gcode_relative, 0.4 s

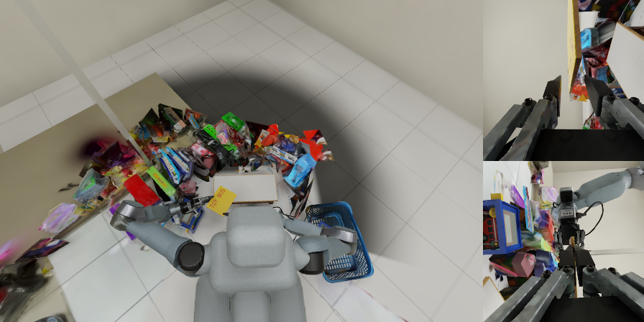R 268 127 348, 18 98 0, 0 0 100, 4. L 367 194 348, 30 -95 0, 2 1 -100, 30. Camera -85 35 1647, 47 -1 -88, -3 -100 -1

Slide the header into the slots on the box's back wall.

T1 G91 G1 X0.0 Y0.0 Z0.0 A0.0 B0.0 C0.0 S0.0
T2 G91 G1 X1.9 Y-5.8 Z0.0 A-0.3 B-0.1 C0.2 S30.5
